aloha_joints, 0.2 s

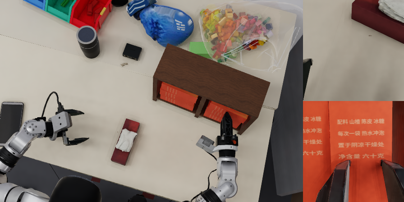R joints -39 -48 -25 46 -59 -49 7, 416 -299 176, 96 27 1, -1 -1 100, 25. L joints -14 64 -4 -19 -46 31 -45, 276 123 89, 44 -76 -48, -86 -51 2, 81. Camera 42 -174 1392, 28 8 -96, 30 -95 0
[-0.248, 1.122, -0.074, -0.340, -0.799, 0.545, -0.777, 0.99, -0.677, -0.830, -0.431, 0.800, -1.026, -0.855, 0.114, 0.31]

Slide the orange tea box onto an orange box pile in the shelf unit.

[-0.248, 1.122, -0.074, -0.340, -0.799, 0.545, -0.777, 1.00, -0.669, -0.828, -0.426, 0.790, -1.032, -0.850, 0.119, 0.31]
